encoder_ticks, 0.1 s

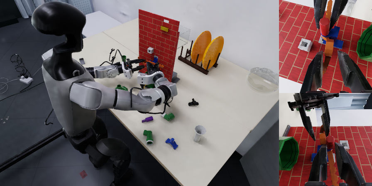R joints -68 -40 61 54 -42 -59 -34, 368 -9 143, 31 95 0, 2 0 100, 12. L joints -26 24 -26 9 51 -8 15, 378 34 122, 83 -52 21, 6 -29 -96, 24. Camera -118 -534 683, 44 54 -72, 77 -64 0
1277,1589,2746,2660,1567,1377,1658,12,1755,2317,1750,2149,2632,1952,2220,24

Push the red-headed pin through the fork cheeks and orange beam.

1277,1589,2746,2660,1567,1378,1659,25,1755,2317,1750,2149,2632,1952,2220,25
